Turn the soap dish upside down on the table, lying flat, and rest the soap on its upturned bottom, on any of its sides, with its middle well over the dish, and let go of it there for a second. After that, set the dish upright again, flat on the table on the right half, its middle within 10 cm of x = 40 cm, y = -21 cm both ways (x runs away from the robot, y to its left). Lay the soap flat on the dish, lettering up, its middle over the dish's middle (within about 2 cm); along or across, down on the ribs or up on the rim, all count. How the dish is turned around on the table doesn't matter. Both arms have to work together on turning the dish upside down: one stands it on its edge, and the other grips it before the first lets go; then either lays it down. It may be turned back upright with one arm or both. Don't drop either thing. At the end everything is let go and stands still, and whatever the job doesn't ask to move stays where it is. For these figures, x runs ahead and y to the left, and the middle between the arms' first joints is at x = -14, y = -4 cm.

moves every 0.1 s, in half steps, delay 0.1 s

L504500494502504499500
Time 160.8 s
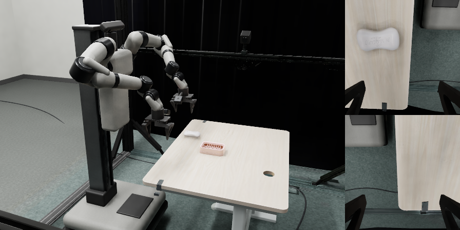C520 R481652577501600499593499464089e412565544 L515650663503600501406503533089e481563732

L505502485502510499500
L514504469503522497500
L518506457505532496500
L524504446504536494500e531496458
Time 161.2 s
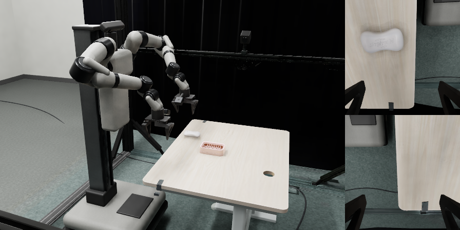C520 R481652577501600499593499464089e412565544 L517651661505600503409503542089e483564729

L527504443504538494500e532494456
L531500439505540492500
L529500440508542493500
L523508442507542495500
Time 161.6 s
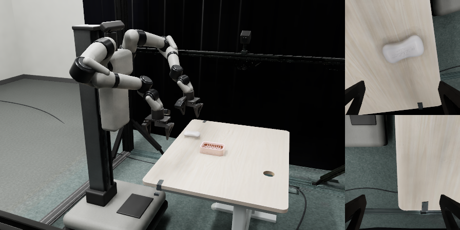C520 R481652577501600499593499464089e412565544 L524652651511599506423505564089e489564722

L526506443506540493500
L526506445509538495500
L526506443509540495500
L527506441506540493500
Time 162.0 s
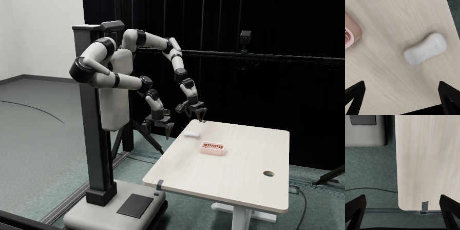C520 R481652577501600499593499464089e412565544 L530654641516598508444503583089e494566714

L529502440506540493500
L529500442506540493500
L529500440506540493500
L529502440506538493500
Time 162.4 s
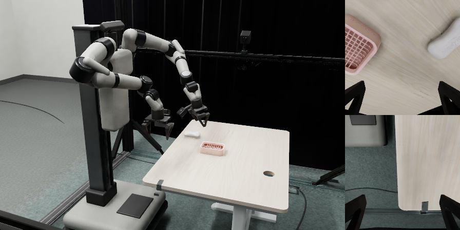C520 R481652577501600499593499464089e412565544 L537655631522597508469500595089e498568706

L529502440506538493500
L526504439506540493500
L526504439506540493500
L525504437504540494500
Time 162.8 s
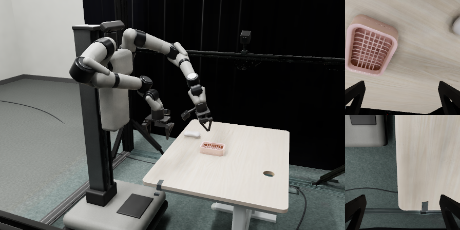C520 R481652577501600499593499464089e412565544 L544657621528596507495494600089e501571696

L525504435504540494500
L524504440504538494500
L517504444504534494500
L507504457503524497500
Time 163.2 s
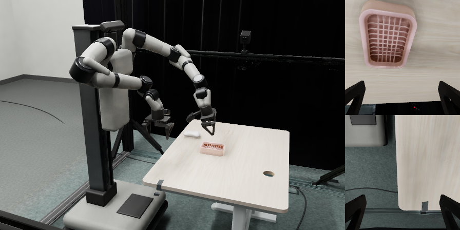C520 R481652577501600499593499464089e412565544 L552657610535594503523489597089e503573685

L502512467502518499500
L503518473500514500500
L500520478500512500500
L497516480500510500500
